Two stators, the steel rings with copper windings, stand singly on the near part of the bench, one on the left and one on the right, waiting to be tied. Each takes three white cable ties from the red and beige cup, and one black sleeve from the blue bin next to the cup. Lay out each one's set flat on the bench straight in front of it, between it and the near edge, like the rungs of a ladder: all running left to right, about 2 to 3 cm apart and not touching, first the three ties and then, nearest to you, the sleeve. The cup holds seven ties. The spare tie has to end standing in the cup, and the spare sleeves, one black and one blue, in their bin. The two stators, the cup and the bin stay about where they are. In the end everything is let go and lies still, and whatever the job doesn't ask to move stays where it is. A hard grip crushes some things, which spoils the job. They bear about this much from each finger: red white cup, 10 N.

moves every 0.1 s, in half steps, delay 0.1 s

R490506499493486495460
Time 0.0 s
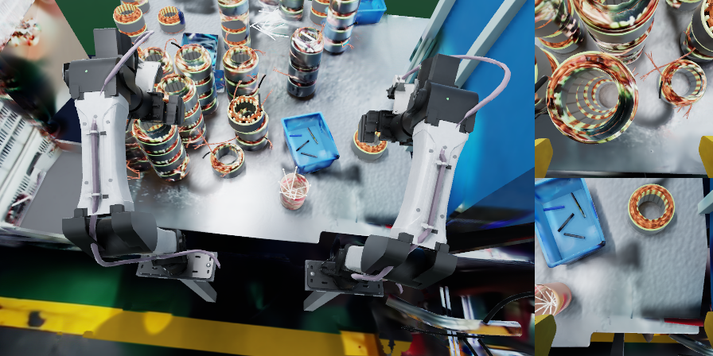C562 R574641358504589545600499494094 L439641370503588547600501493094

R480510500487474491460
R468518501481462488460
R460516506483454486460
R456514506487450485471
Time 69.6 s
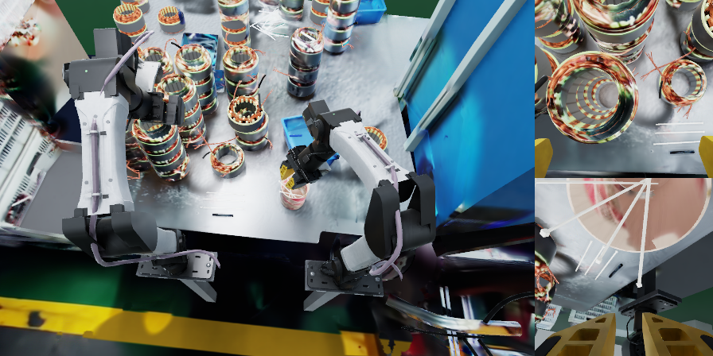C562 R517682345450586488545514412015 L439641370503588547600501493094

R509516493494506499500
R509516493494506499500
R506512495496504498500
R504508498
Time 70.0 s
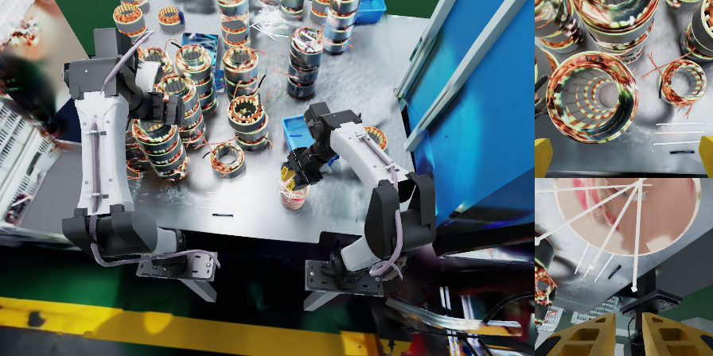C562 R518683345450586487543511410015 L439641370503588547600501493094

R502504500
hold
hold
hold
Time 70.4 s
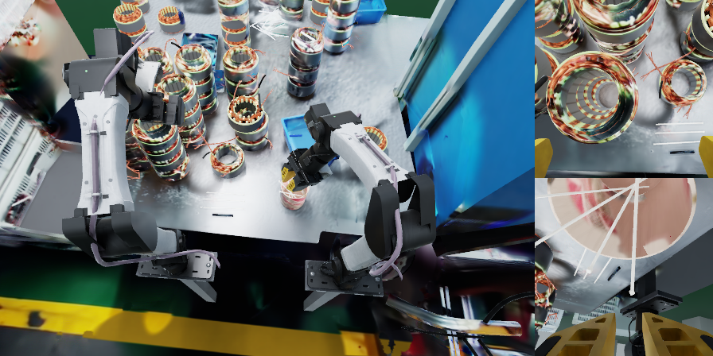C562 R518684345450586487543511410015 L439641370503588547600501493094

R494514499494498499500
R490526499490496497500
R486532497486494495500
R485536493483494493500
R483530492488492495500
R483524492490492497500
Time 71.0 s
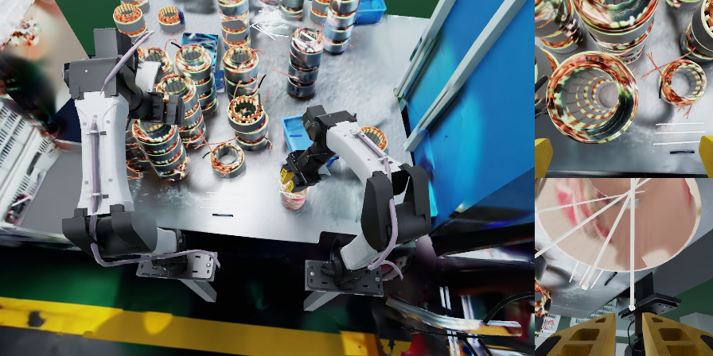C562 R517688344452586481544505410015 L439641370503588547600501493094

R483524492490492497500
R485522493490492497500
R483520492490492497494
R483520493492492497494
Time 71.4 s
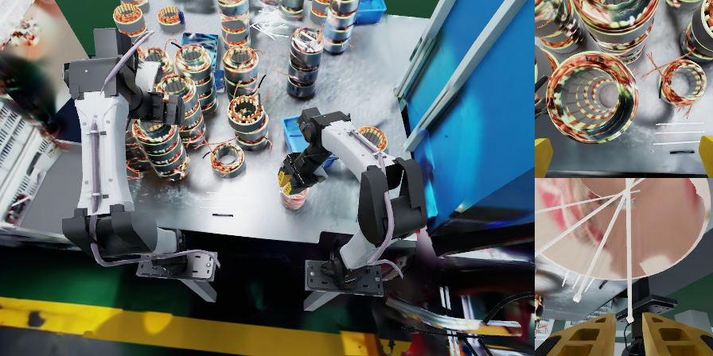C562 R516690344453585477545501411012 L439641370503588547600501493094

R485516493494492497500
R488510497496494498500
R490508499496496498500
R490508499
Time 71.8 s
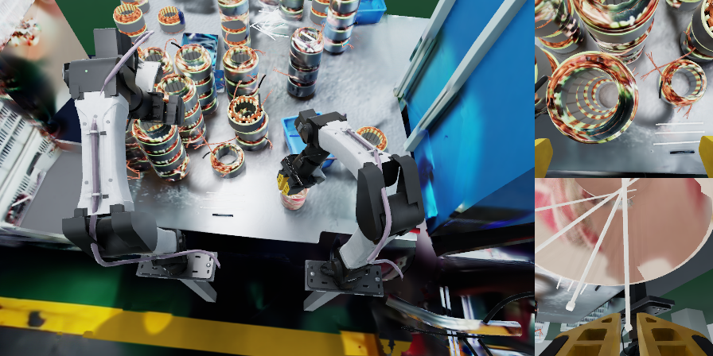C562 R516691343454585475546499411009 L439641370503588547600501493094

R490508499
R490506499
R492504501
R494500503
R496496504
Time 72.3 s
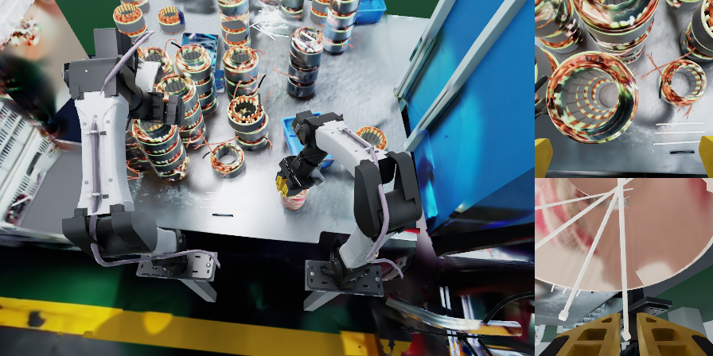C562 R515693342455585472547497412009 L439641370503588547600501493094

R496496504
R498496504
hold
hold
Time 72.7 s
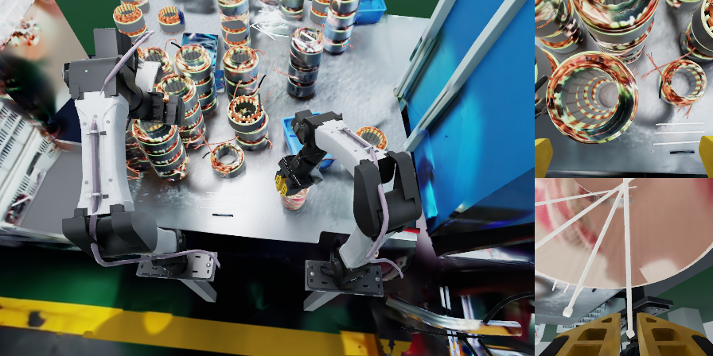C562 R514692343455585473548498412009 L439641370503588547600501493094

hold
hold
R500500500500500500492
R500500500500500500492
hold
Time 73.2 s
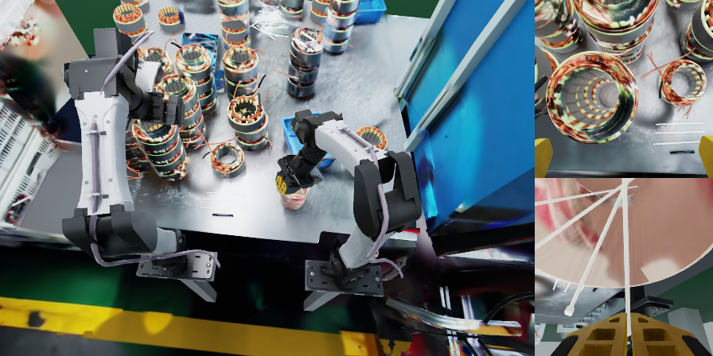C562 R514692343455585473548498412001 L439641370503588547600501493094

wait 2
R492488505504500502500
R485476507506500501500
R472446501508500503500
R463422493506500503500
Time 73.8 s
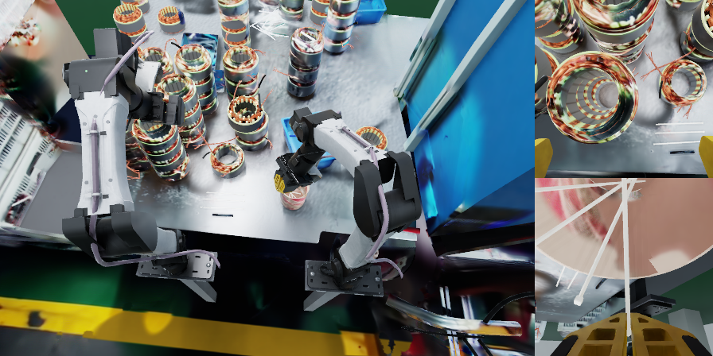C562 R512689344454585475548500412001 L439641370503588547600501493094

R458396482
R454378478506504503500
R479394490508510501500
R508418501510514497500
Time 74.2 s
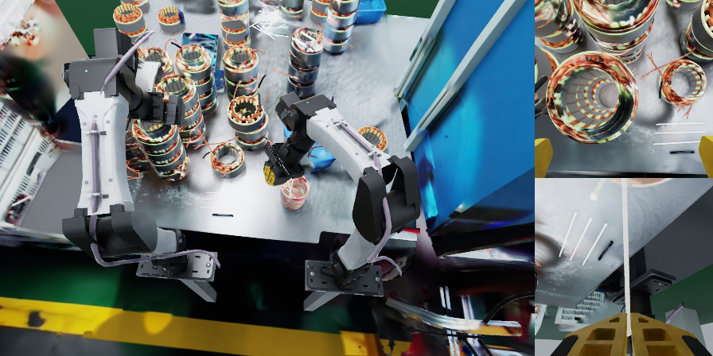C562 R504673342454586476549502413001 L439641370503588547600501493094

R520456504506512495500
R518478504506508495500
R516490503506506495500
R514492501506504497500
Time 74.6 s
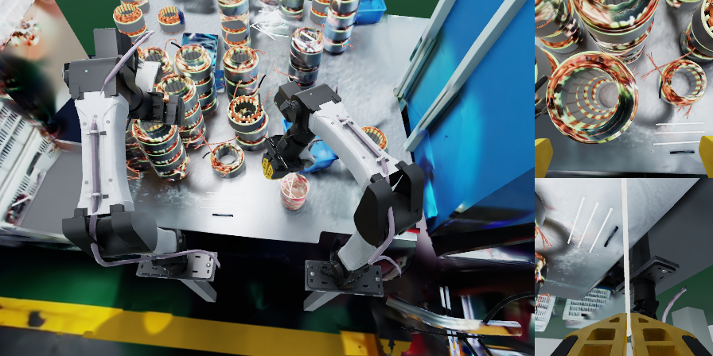C562 R505668342454586477547502412001 L439641370503588547600501493094

R514492501506504497500
R514490501506504497500
R514492501
R510496501
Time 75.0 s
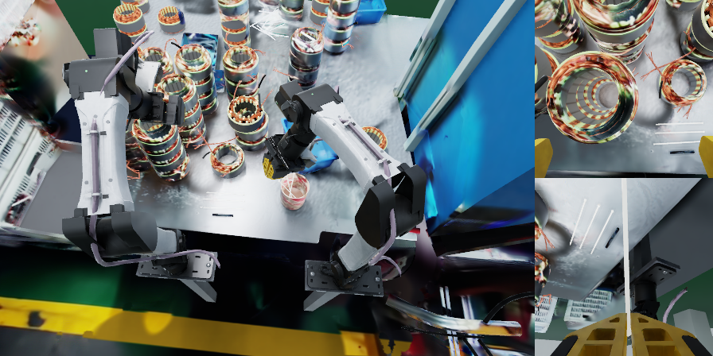C562 R506667342455587480546503411001 L439641370503588547600501493094

R506500501
R504502500
hold
hold
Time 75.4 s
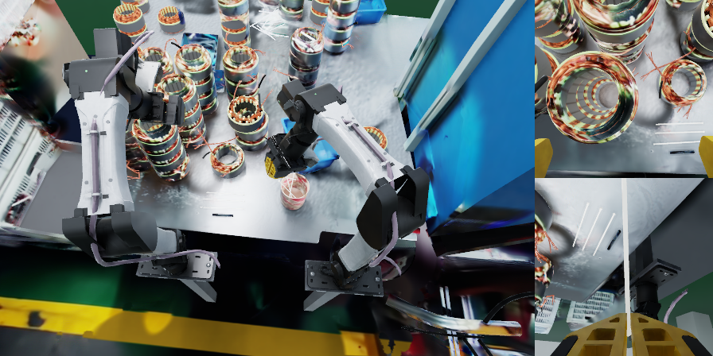C562 R507667342455587481545504411001 L439641370503588547600501493094

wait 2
R527502512502506496500
R555502525505512489500
R551502525505510489500
R555508527509508489500
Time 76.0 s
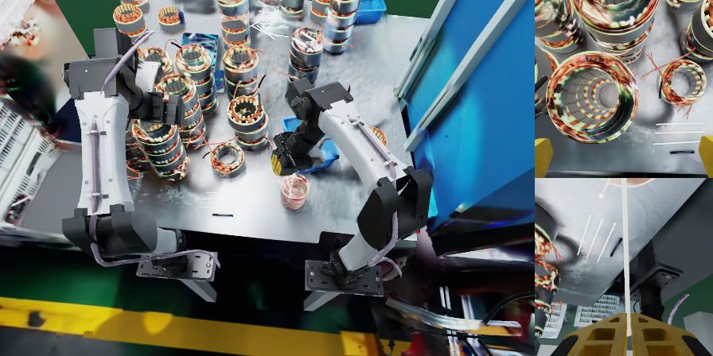C562 R513667345457589484538502408001 L439641370503588547600501493094

R559514533511508489500
R570518538511510487500
R576528535510510483500
R577536533508510483500
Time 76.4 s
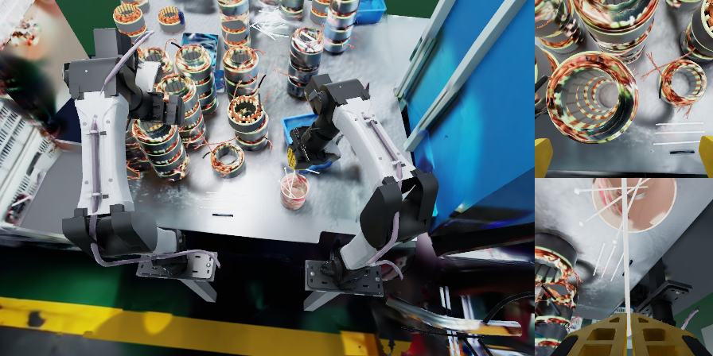C562 R524668351461592491530504405001 L439641370503588547600501493094

R577540533508512481500
R556532523507506485500
R554532521505506486500
R561536527507508485500
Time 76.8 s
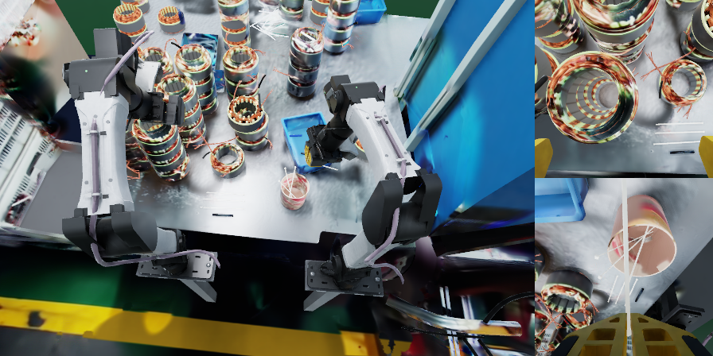C562 R534672356467594498523506403001 L439641370503588547600501493094

R573544533507512483500
R556538521503506486500
R554542519503506486500
R559548525503508484500
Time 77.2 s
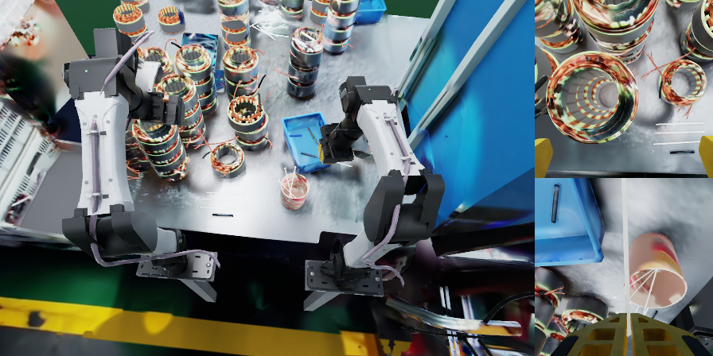C562 R544676361473596506515510402001 L439641370503588547600501493094

R571556530502512482500
R554548519499508486500
R554554519495506486500
R558560523497508486500
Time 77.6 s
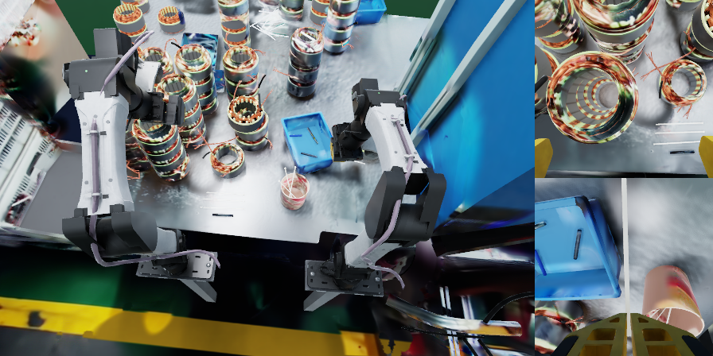C562 R554680366480597512508514401001 L439641370503588547600501493094

R569570530499510484500
R552560515495506486500
R547562514493506489500
R552566519495506488500
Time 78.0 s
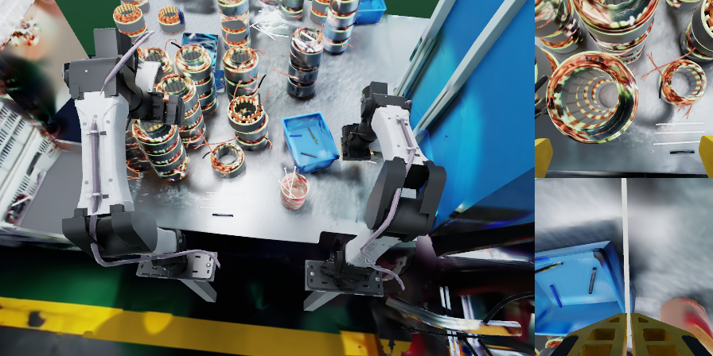C562 R563686371487598517502517401001 L439641370503588547600501493094

R562576522497508486500
R543564508493504489500
R539568504491504491500
R539576510495504490500
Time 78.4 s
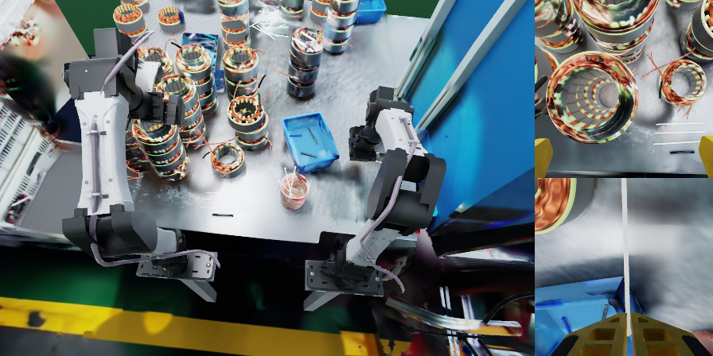C562 R571693375493598520498520402001 L439641370503588547600501493094

R539578508493504491500
R520584494488502495500
R505578491490498497500
R497576488490498499500
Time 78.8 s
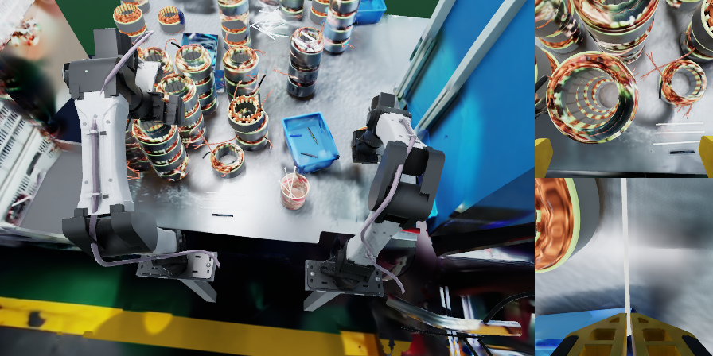C562 R576702378497598521495521402001 L439641370503588547600501493094

R497560486490498499500
R495552486492498499500
R495550488492498499500
R495552488492498499500
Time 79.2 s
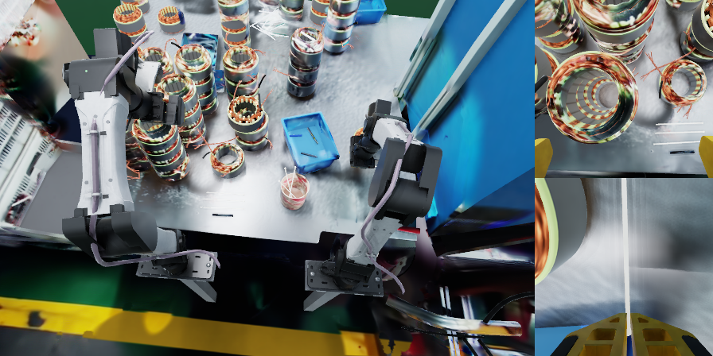C562 R576707378497598521495521402001 L439641370503588547600501493094

R493550489490498499500
R493548487490498499500
R493548487492498499500
R493548487492498499500
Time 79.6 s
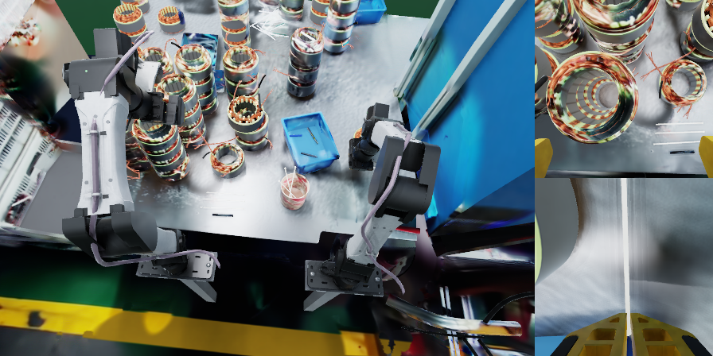C562 R576710378497598521495521402001 L439641370503588547600501493094

R493544487490498499500
R493538487490498499500
R493534489492498499500
R493530489492498499500
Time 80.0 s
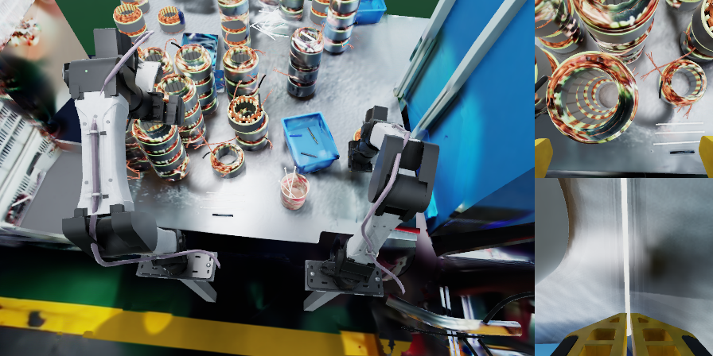C562 R576712378497598520495520402001 L439641370503588547600501493094

R493530487492498501500
R493530487492498501500
R493530487492498501500
R493524491492498501500
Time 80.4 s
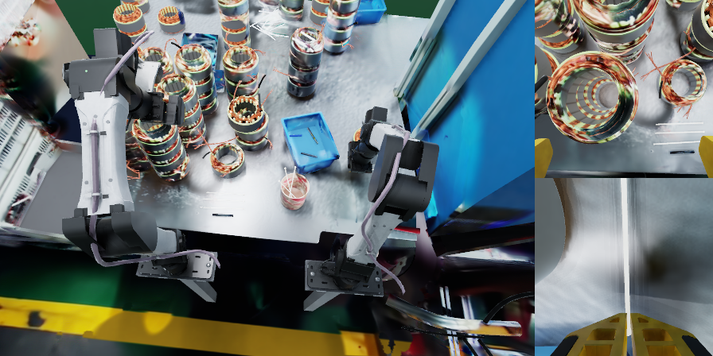C562 R576714377497598519495518402001 L439641370503588547600501493094

R494514497
R496504500
hold
hold
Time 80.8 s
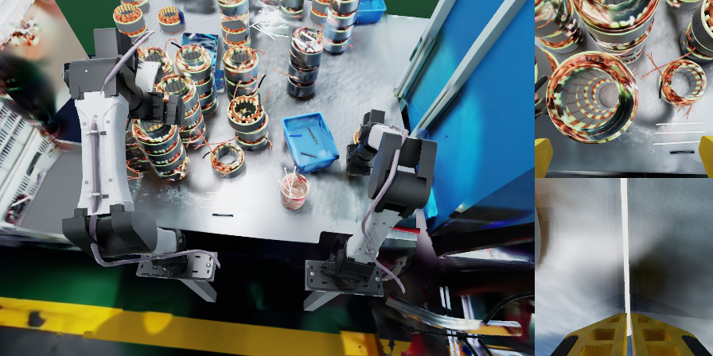C562 R575716376497599517495516401001 L439641370503588547600501493094

hold
R498500500500498500514
R498500500500500500514
R500500500500500500510
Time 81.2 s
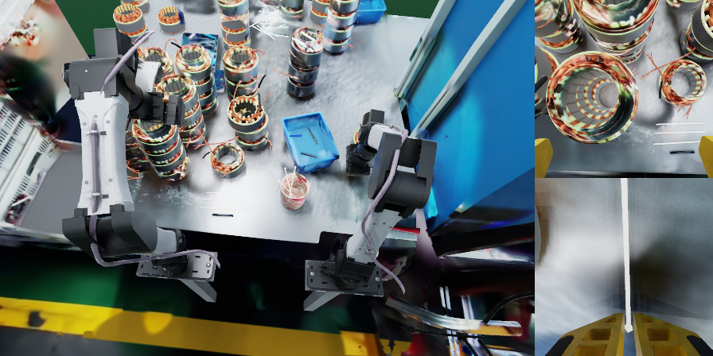C562 R575716376497599517496516401014 L439641370503588547600501493094

hold
hold
hold
R503486506506500497500
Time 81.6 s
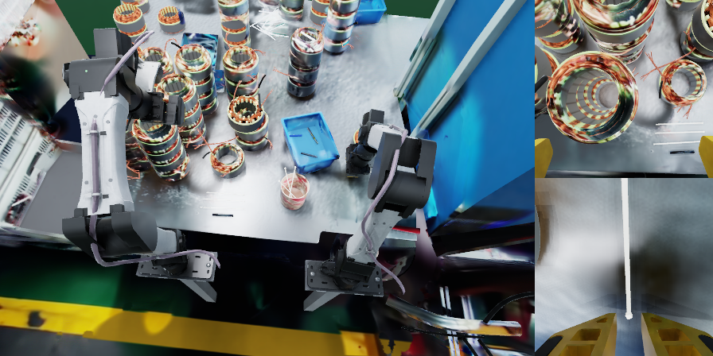C562 R575716376497599517496516401014 L439641370503588547600501493094

R503470510510500497500
R497452514509488493500
R492434519511476489500
R486416527513462485500
R487404537516452480500
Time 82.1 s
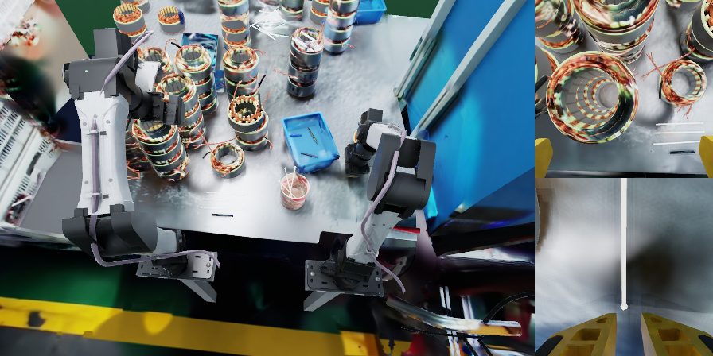C562 R573712375498599515504515401014 L439641370503588547600501493094

R483402538516448480500
R481406530514444481500
R474412524515444485500
R470416519515442487500
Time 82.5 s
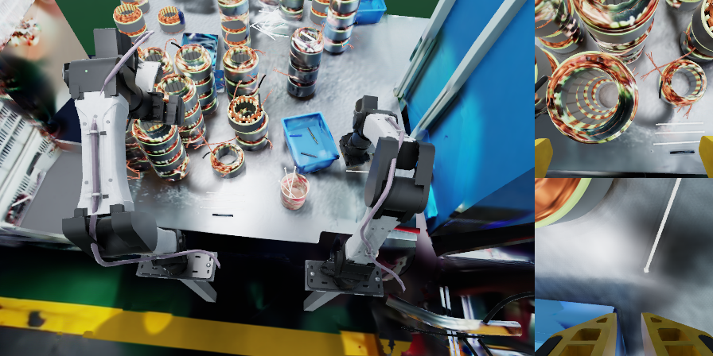C562 R569703379501599517531516406014 L439641370503588547600501493094

R463422515515442487500
R461424512515442489500
R459428508515442491500
R458430506515442493500
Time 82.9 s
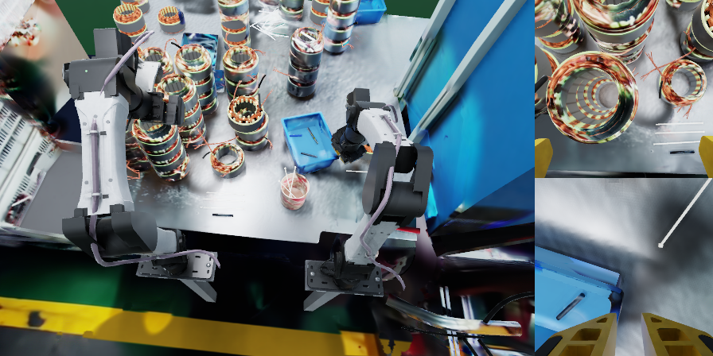C562 R562697378500599517557514419014 L439641370503588547600501493094

R456432504515442493500
R452434502514440495500
R452436498514440497500
R452438498514440499500
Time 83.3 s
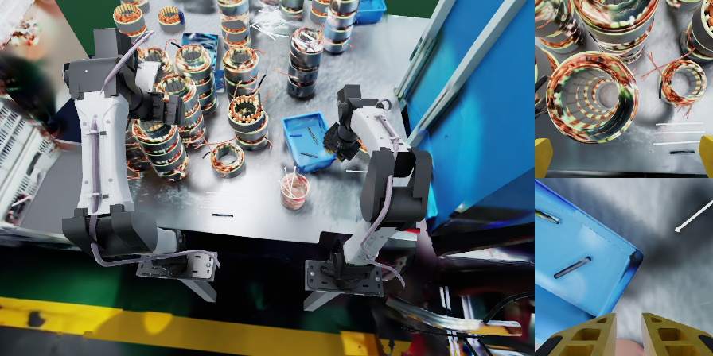C562 R555692376499599517578512439014 L439641370503588547600501493094

R449440495514440499500
R447440493514440501500
R447444491514440501500
R449444491516442503500
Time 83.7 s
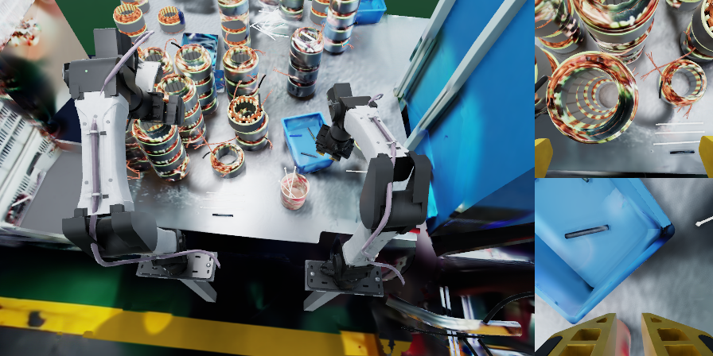C562 R548689373496599516593509463014 L439641370503588547600501493094

R449446489514440503500
R450450484514440503500
R450454484512440503500
R452454482512440503500
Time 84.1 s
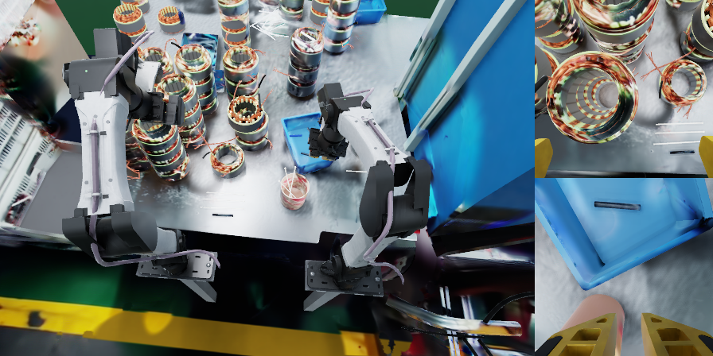C562 R541686370493598516599508491014 L439641370503588547600501493094

R452458480512440505500
R452458480514440505500
R454462476512440505500
R455468470511440505500
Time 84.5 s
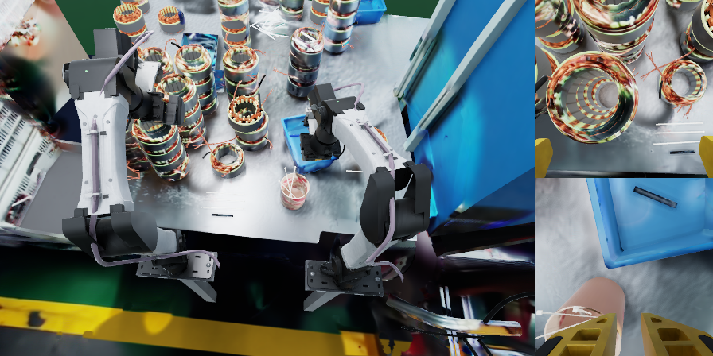C562 R535684367490598516598506520014 L439641370503588547600501493094

R457474468511440505500
R459478466510440503500
R460484461508440503500
R462486461508440503500
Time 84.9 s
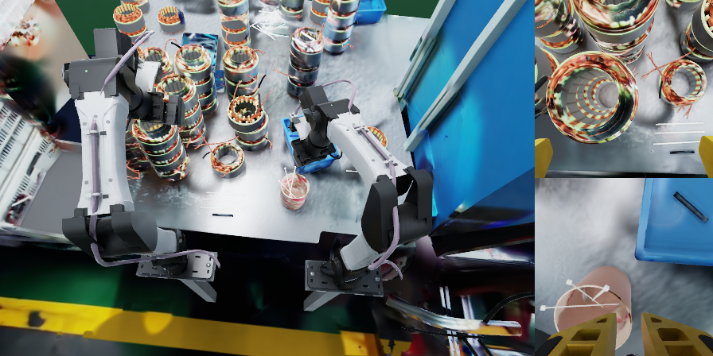C562 R529682363487598516588504547014 L439641370503588547600501493094

R462488461508440503500
R464490461511440505500
R464490463511440505500
R465490467512444505500
